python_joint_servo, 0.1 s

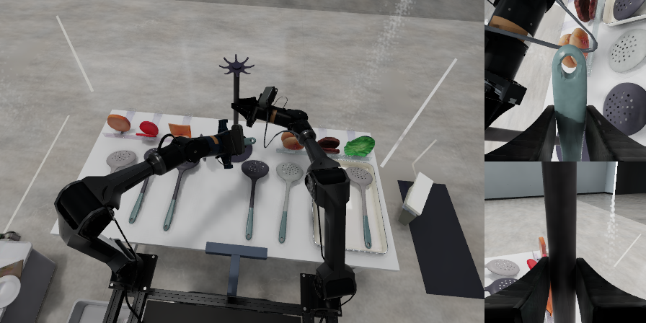R joints 17 135 -115 -82 -61 72, 516 32 263, 26 97 -1, 97 -26 0, 19. L joints -37 90 -68 -24 17 75, 362 0 253, 60 -59 -55, -76 -21 -61, 22. Camera -133 -40 913, 54 4 -84, 11 -99 3
right.servo_j([0.294, 2.353, -2.013, -1.437, -1.059, 1.262])
right.gripper.move(0.019)
left.servo_j([-0.646, 1.570, -1.194, -0.425, 0.290, 1.304])
left.gripper.move(0.022)

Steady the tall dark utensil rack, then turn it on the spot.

right.servo_j([0.295, 2.353, -2.013, -1.437, -1.058, 1.262])
right.gripper.move(0.000)
left.servo_j([-0.485, 1.466, -1.247, -0.715, 0.345, 1.232])
left.gripper.move(0.000)
